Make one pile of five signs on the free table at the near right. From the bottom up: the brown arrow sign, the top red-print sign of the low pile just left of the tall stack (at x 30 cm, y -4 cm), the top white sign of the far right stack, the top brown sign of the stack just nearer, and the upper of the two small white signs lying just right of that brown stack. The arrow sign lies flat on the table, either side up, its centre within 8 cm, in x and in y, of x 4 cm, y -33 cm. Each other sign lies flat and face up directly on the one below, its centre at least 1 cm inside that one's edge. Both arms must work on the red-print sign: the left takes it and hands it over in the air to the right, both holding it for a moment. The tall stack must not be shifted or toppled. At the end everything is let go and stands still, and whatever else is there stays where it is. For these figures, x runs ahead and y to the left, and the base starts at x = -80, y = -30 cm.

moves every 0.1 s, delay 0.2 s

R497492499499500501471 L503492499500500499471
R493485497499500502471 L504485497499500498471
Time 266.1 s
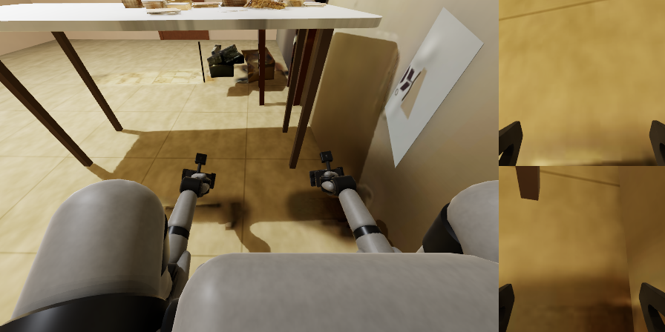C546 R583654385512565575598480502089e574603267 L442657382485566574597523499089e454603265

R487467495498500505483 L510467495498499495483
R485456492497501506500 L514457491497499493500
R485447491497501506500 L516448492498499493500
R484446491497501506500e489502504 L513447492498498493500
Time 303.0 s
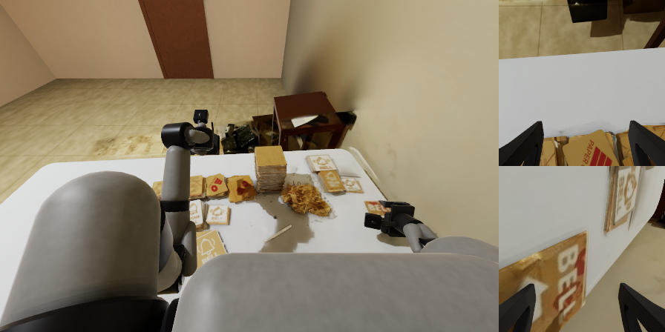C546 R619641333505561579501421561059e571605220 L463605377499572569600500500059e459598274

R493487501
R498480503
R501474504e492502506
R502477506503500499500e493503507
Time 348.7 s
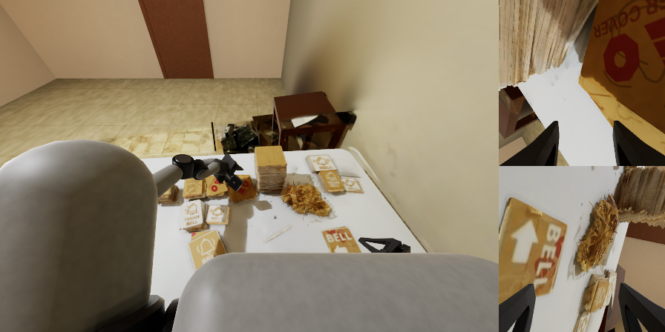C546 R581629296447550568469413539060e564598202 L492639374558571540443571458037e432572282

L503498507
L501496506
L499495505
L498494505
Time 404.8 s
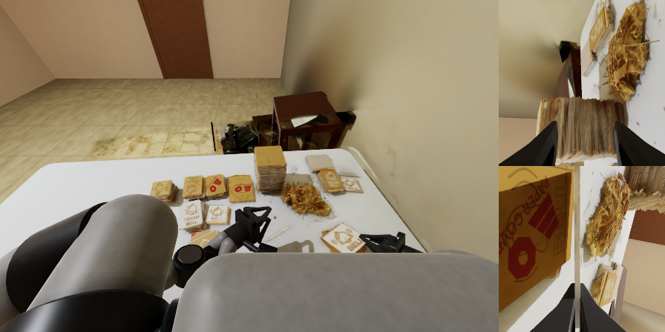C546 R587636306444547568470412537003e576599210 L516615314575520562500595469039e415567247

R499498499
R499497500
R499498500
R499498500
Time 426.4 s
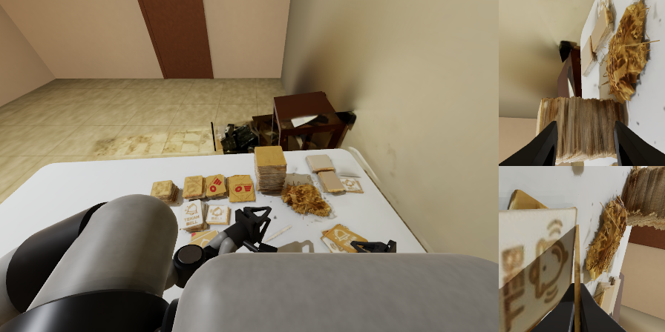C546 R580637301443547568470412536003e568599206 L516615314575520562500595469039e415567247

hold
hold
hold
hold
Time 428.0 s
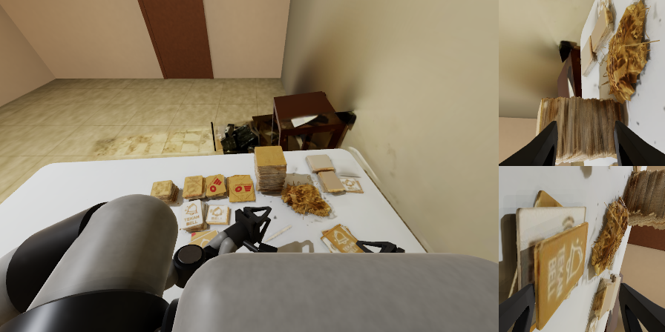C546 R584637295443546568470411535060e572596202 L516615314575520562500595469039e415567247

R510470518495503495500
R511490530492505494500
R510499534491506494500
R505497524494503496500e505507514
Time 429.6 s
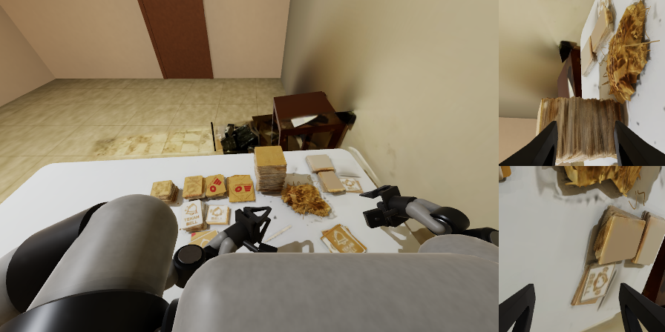C546 R598628333475581553469441575060e588598224 L516615314576520562500595469039e415567247

R511505528484508495500
R511507529482508495500
R513501531484508494500
R514503530483509494500e528476544
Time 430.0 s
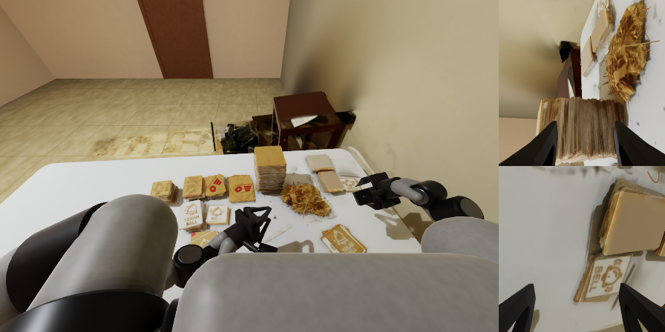C546 R601630344485591538473459587060e595596238 L516615314575520562500595469039e415567247

R512503529482509495500e529469546
R515501529482508493500
R516499530483508493500
R508496520491505497500e511472534
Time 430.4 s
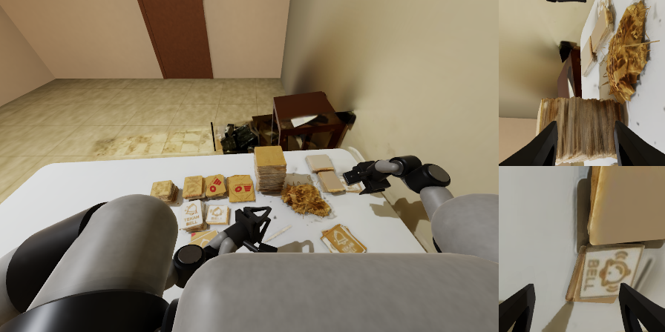C546 R606635355495599514482485597060e603588255 L516615314575520562500595469039e415567247

R504499517495504499500e510474525
R506507515495503498500
R506509515495504498500
R500504516497503500500
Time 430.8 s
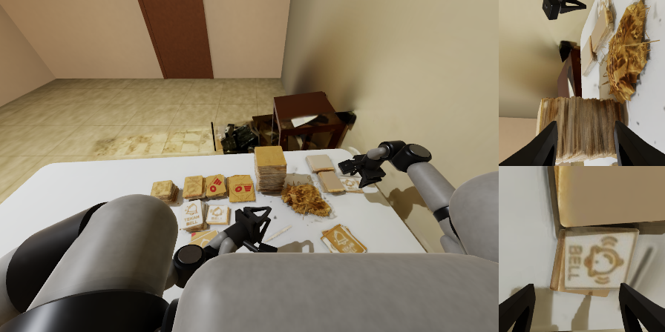C546 R608636361499600503487497599060e606580267 L516615314575520562500595469039e415567247

R496502513e501482518
R497503509e505481513
R502502506
R506501506
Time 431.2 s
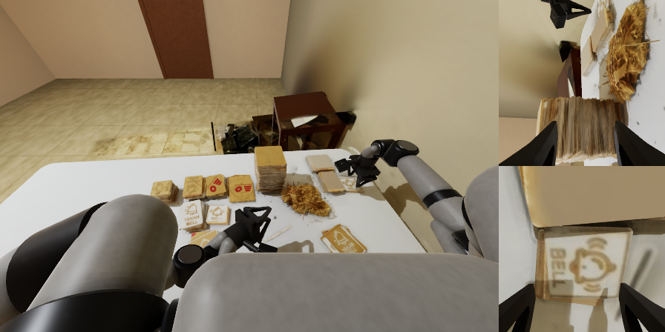C546 R607641365500600497489503599060e604576275 L516615314575520562500595469039e415567247

R501502506
R497505505e499491509
R495505505e500489509
R498500504
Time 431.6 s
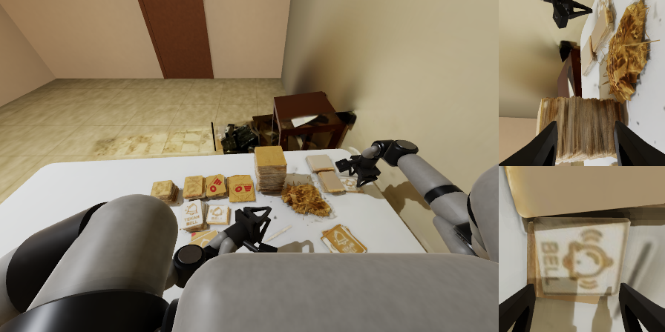C546 R610643366501600498491502600060e604573277 L516615314575520562500595469039e415567247

R503495504
R501495504
R500496503
R500496503
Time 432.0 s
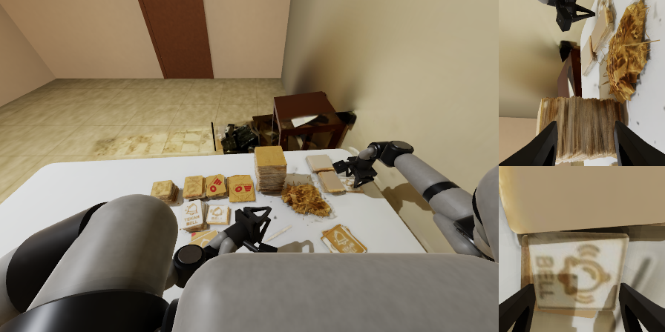C546 R609644367501600497490503599060e604571279 L516615314575520562500595469039e415567247

R500497502
R500497502
R500498502
R500498502
hold
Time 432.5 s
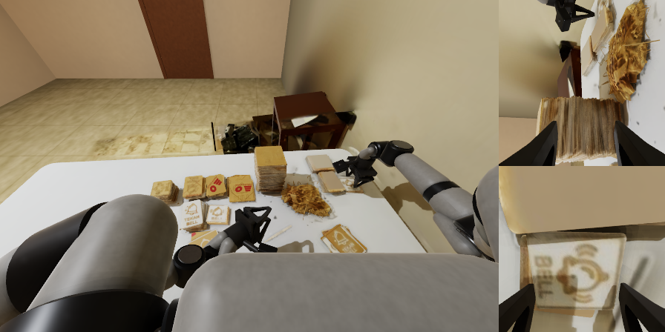C546 R609644367500600498490502599060e604571279 L516615314575520562500595469039e415567247

hold
hold
R501501500499501499521
R501503500499501499521
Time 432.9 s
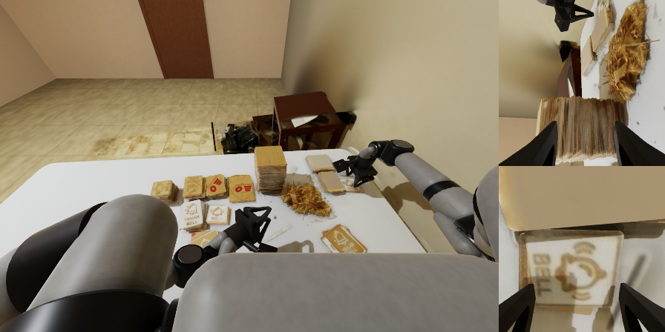C546 R609643367500600498490502599060e604571279 L516615314575520562500595469039e415567247

R501505499499501500513
R499507499
R500507500e499494505
R500506501500500500500e499493506
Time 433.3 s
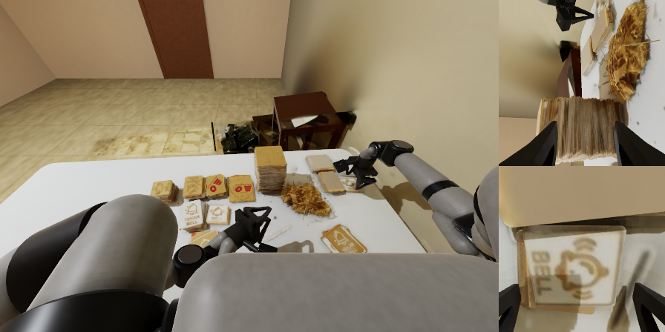C546 R610645367500600497493503600081e604571280 L516615314575520562500595469039e415567247

R497505501
R499505499
R498507498
R496508499
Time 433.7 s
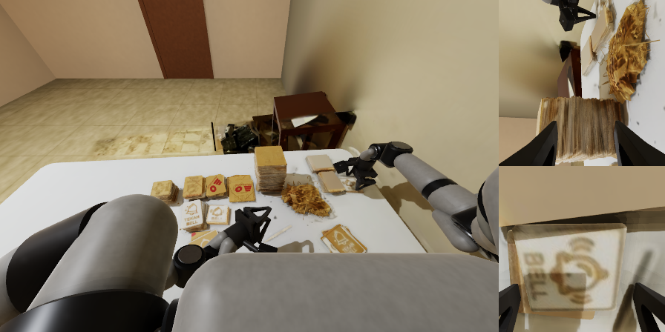C546 R611647368500600498494502600081e603570281 L516615314575520562500595469039e415567247

R496509498
R500500500500500500500
R500500500
hold
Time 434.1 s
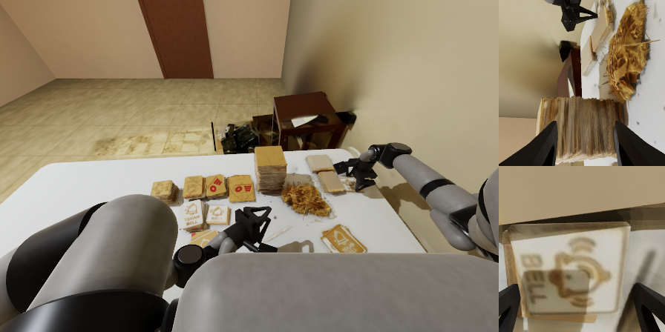C546 R612648368501600498495502600081e603570282 L516615314575520562500595469039e415567247

R499501499
R499502498500499500479
R499502498500499500479
R498502498500500500489
R499502497499500500494
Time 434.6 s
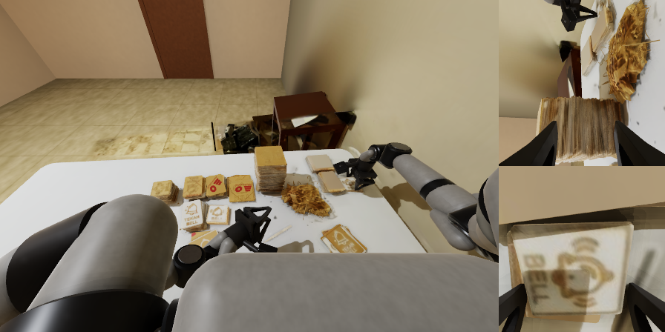C546 R612648368501600498495502600066e603570282 L516615314575520562500595469039e415567247

R499502497499500500494
R499502497499499500494
R499502497500499500504
R499502497
R500495496e506491498
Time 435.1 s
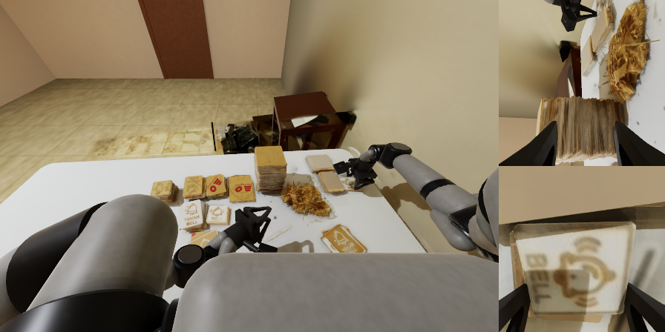C546 R612648368501600498495502600066e603569281 L516615314575520562500595469039e415567247

R500486498e509487498
R503473493
R503462490500498499500
R502473476500495499500
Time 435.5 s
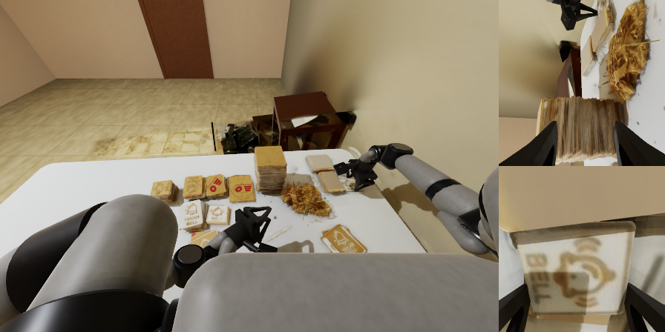C546 R610644366499600499495501600066e607566278 L516615314575520562500595469039e415567247

R501489465500494499500
R500502456498494499500
R503501471499496498500
R500498475500496498500
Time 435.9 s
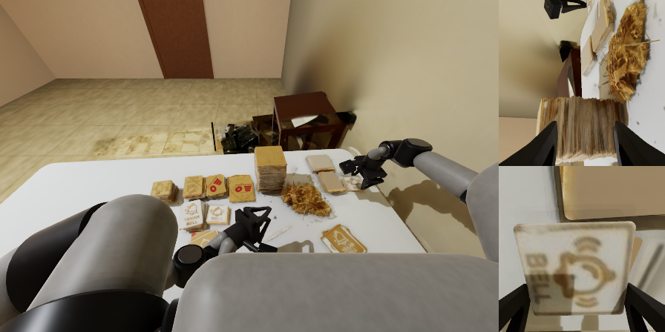C546 R609637357499600499487501599066e615561270 L516615314575520562500595469039e415567247

R495495472501494499500
R494496464501492499500
R501499474500496499500
R497500474499495499500
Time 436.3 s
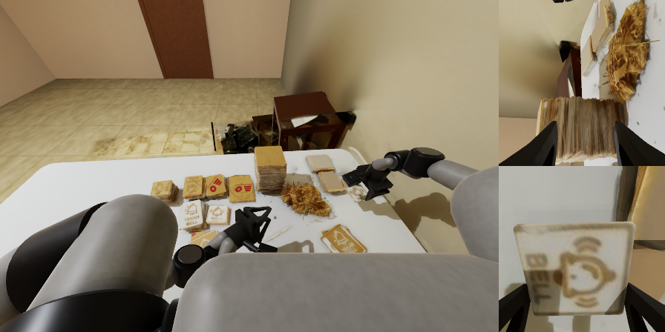C546 R606636344499600500478499598066e621551261 L516615314575520562500595469039e415567247

R488499472500493499500
R483499465500491499500
R492500477500494499500
R491499480500494499500
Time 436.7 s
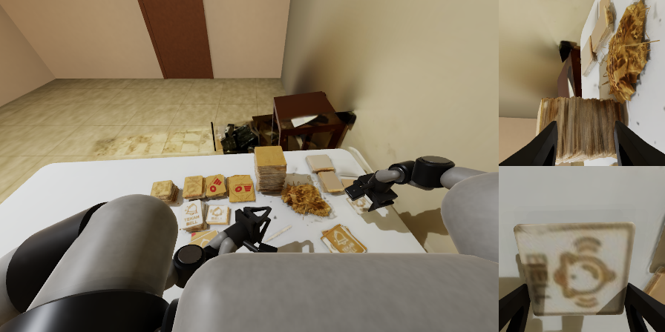C546 R603636335500600500471500596066e624542258 L516615314575520562500595469039e415567247

R484499478500492499500
R475500470500490500500
R486500480500494500500
R488499482500493499500
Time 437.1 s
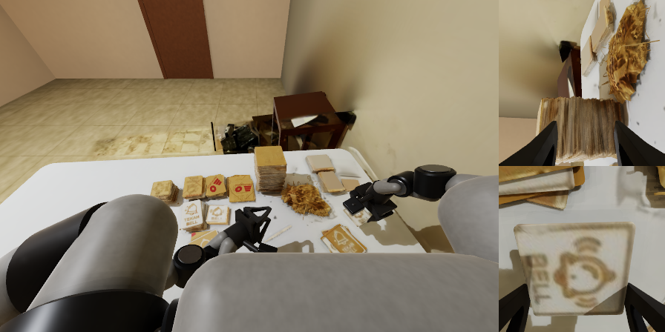C546 R596637325499600500462500592066e624534257 L516615314575520562500595469039e415567247

R484500480501491498500
R475500474500490500500
R483501480500493500500
R490503487501495499500
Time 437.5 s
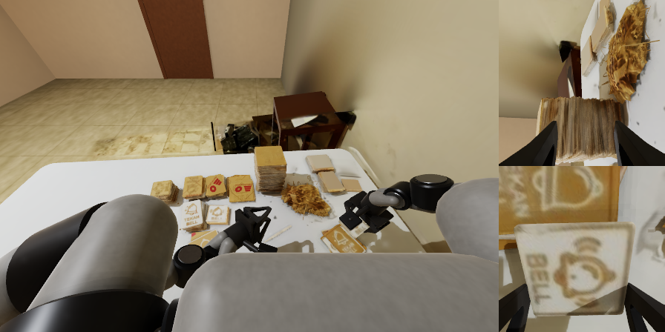C546 R587638314499600499450500587066e624530256 L516615314575520562500595469039e415567247

R490505488501495499500
R487507486500495500500
R490505489500496500500
R493503493
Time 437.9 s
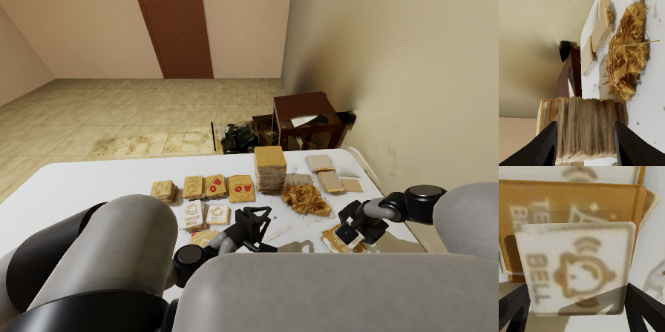C546 R583640309500600500444501583066e624530256 L516615314575520562500595469039e415567247

R495502495500498500500
R497503498
R498504500
R498506500
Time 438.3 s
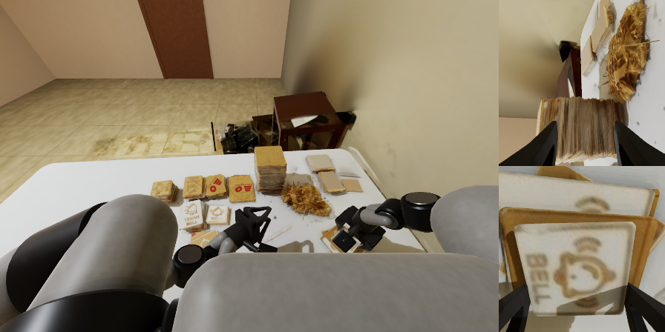C546 R582642307501600500442501582066e624532255 L516615314575520562500595469039e415567247

R499506501
R500504502
R500503502e495501500
R502501502e495498500
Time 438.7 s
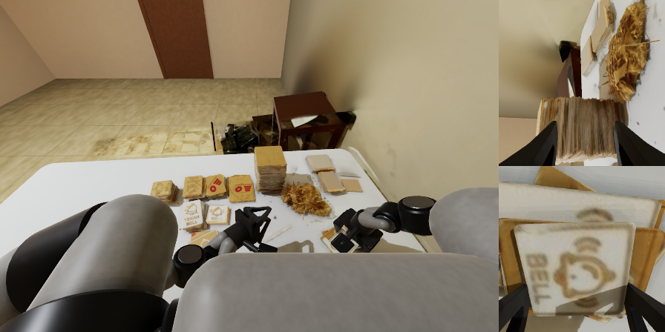C546 R580644306500600499442500582066e624534255 L516615314575520562500595469039e414567247

R502502502e496499500 L500502499
R501500503 L499504498
R500498505
R500499502
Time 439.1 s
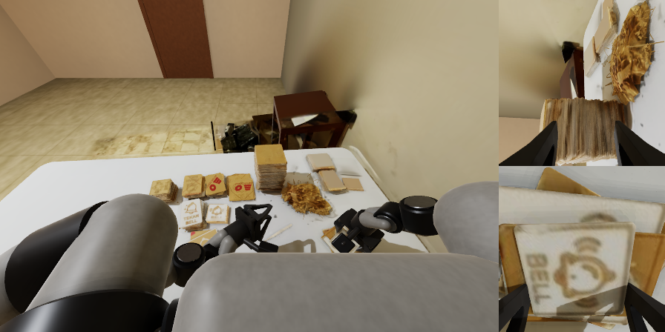C546 R580646305500600499443501582066e623535254 L515615314576519563501595470039e413568246

hold
hold
hold
hold
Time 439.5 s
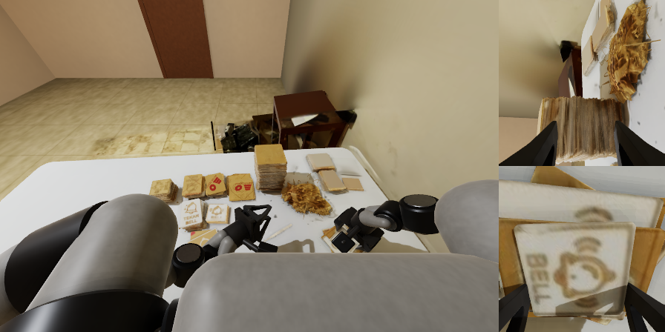C546 R580645306500600500442500582066e623535254 L515616314575520563500595470039e413568246

hold
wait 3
R500500500500500500518
R500500500500500500518
R500500500500500500513
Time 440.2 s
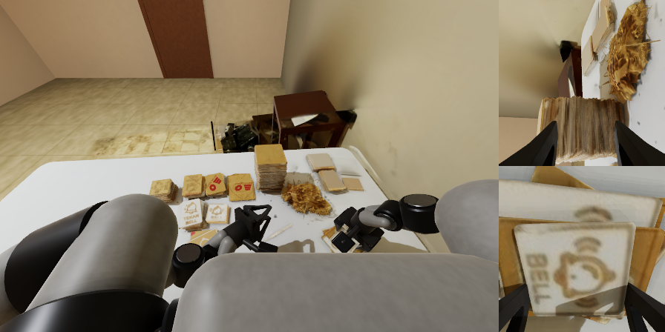C546 R580645306500600500442500581071e623535254 L515615314575520563500595469039e413568246

hold
hold
hold
R500500500
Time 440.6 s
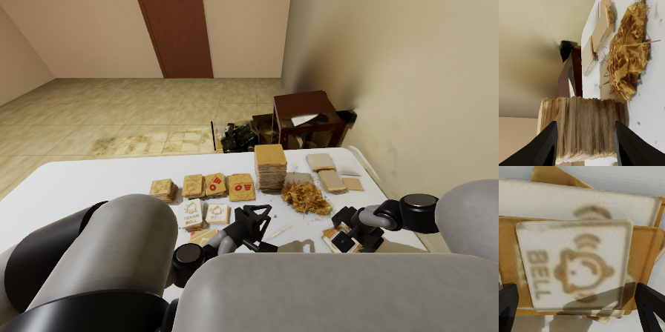C546 R580645306501600500442500581083e623534254 L515615314575520563500595469039e413568246

hold
R500492500
R500484499
R505474515501502500500
R511470530501505500500
R514476537502505499500
R514485534503504499500
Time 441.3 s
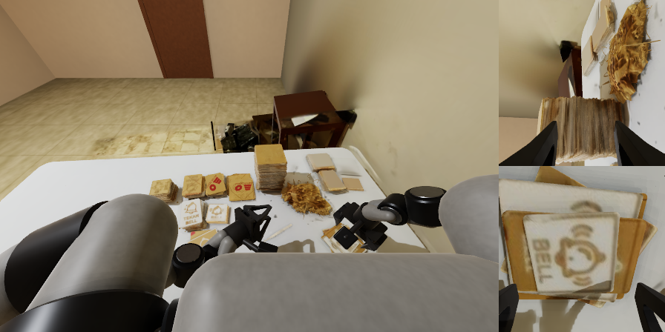C546 R580637309499600498445501583083e622530254 L515615314575520563500595469039e413568246

R505493523501503501500
R504495518500503501500
R504494518e496502504
R503495514502502500500e495500504
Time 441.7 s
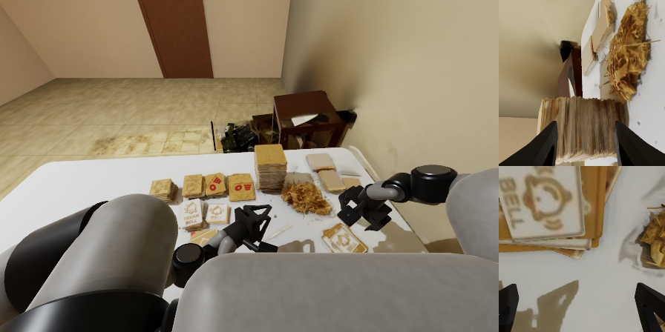C546 R585633319500600499449501586083e622530255 L515615314575520563500595469039e413568246

R501494515
R500490521504501500500
R502495515
R504498510
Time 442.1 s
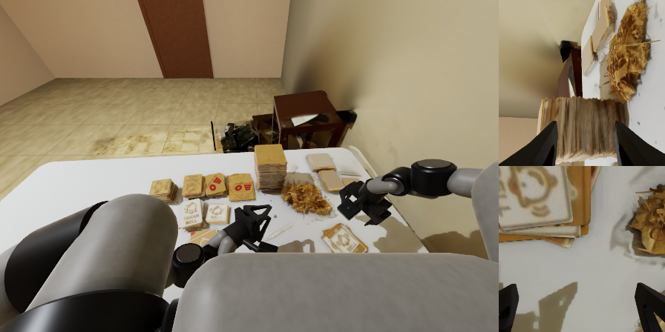C546 R586632322500600499450500587083e621530256 L515615314575520563500595469039e413568246

R502497510501501500500
R502497509
R501497507
R501498505
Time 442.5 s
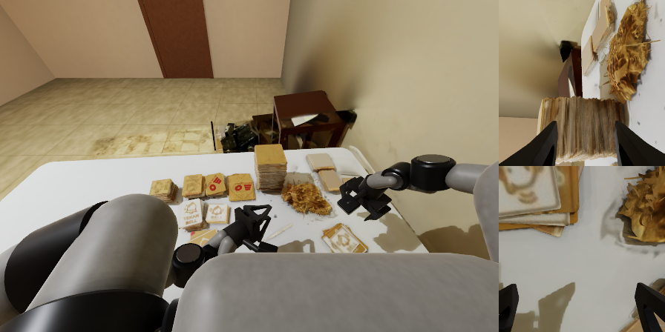C546 R587631325500600499451501587083e621531257 L515615314575520563500595469039e413568246

R501499504
R501499505
R501498504
R500499503
hold
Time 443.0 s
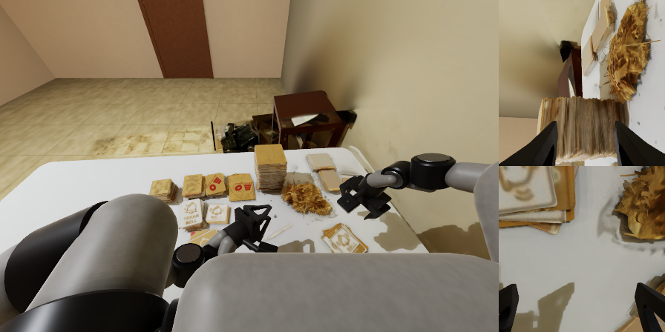C546 R587630326500600500452500588083e621531257 L515615314575520563500595469039e413568246

hold
hold
hold
hold
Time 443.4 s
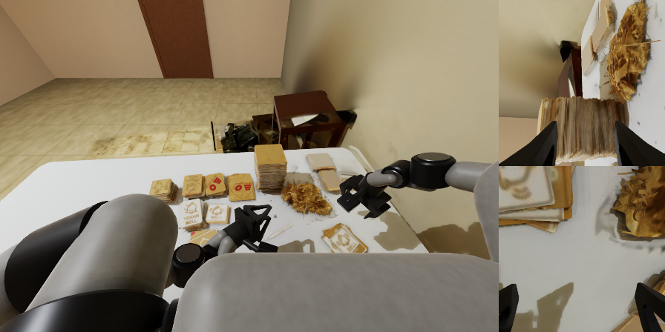C546 R587630326500600500452500588083e621531257 L515615314575520563500595469039e413568246

hold
hold
hold
hold
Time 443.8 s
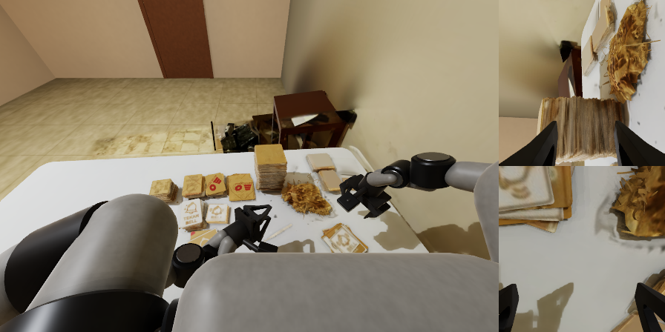C546 R587630326500600500452500588083e621531257 L515615314575520563500595469039e413568246

hold
hold
hold
hold
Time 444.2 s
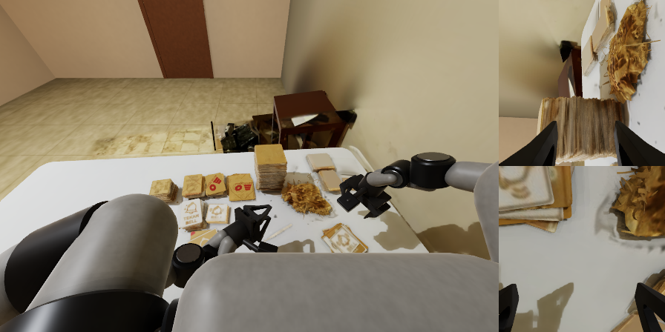C546 R587630326500600500452500588083e621531257 L515615314575520563500595469039e413568246

done
